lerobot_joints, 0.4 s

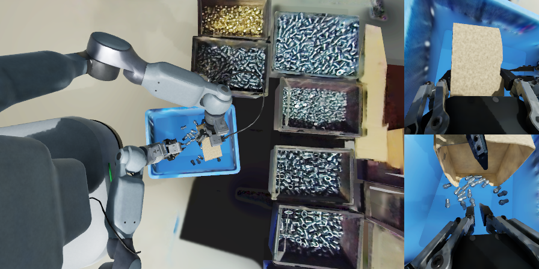R joints -47 82 -53 80 67 -5 66, 323 98 63, 57 7 -82, 12 -99 0, 14. L joints 28 -64 23 -58 8 19 69, 435 89 87, -16 -44 -88, -98 -7 21, 79. Camera 400 56 1058, 2 8 -100, 98 -18 0
{"right_j1.pos": -47.3, "right_j2.pos": 81.7, "right_j3.pos": -53.2, "right_j4.pos": 80.5, "right_j5.pos": 67.1, "right_j6.pos": -4.7, "right_j7.pos": 65.8, "right_grip.pos": 14, "left_j1.pos": 27.8, "left_j2.pos": -64.3, "left_j3.pos": 23.2, "left_j4.pos": -57.9, "left_j5.pos": 8.2, "left_j6.pos": 19.2, "left_j7.pos": 69.0, "left_grip.pos": 78}

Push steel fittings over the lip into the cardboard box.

{"right_j1.pos": -46.5, "right_j2.pos": 82.4, "right_j3.pos": -53.4, "right_j4.pos": 79.4, "right_j5.pos": 67.5, "right_j6.pos": -6.8, "right_j7.pos": 64.5, "right_grip.pos": 13, "left_j1.pos": 27.9, "left_j2.pos": -64.4, "left_j3.pos": 23.3, "left_j4.pos": -57.8, "left_j5.pos": 8.3, "left_j6.pos": 19.3, "left_j7.pos": 68.9, "left_grip.pos": 75}
